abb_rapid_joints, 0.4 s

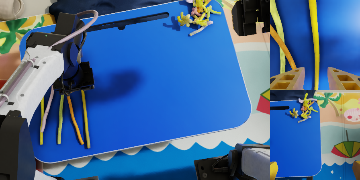R joints -12 76 97 -84 -5 -11, 269 -271 303, 47 -1 -88, 0 -100 1, 94. L joints -19 97 62 -56 1 -20, 272 140 44, -1 0 -100, 3 -100 0, 28. Camera 5 2 847, 28 -1 -96, -15 -99 -4
T_ROB_R: MoveAbsJ [-12.0,75.8,97.3,-84.3,-4.9,-10.8], vmax, fine, tool0;
T_ROB_R: g_MoveTo 94.0;
T_ROB_L: MoveAbsJ [-18.6,97.4,62.3,-55.6,0.6,-19.8], vmax, fine, tool0;
T_ROB_L: g_MoveTo 28.2;

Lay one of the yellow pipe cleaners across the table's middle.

T_ROB_L: MoveAbsJ [-18.8,100.3,57.9,-48.9,0.6,-20.1], vmax, fine, tool0;
T_ROB_L: g_MoveTo 27.5;
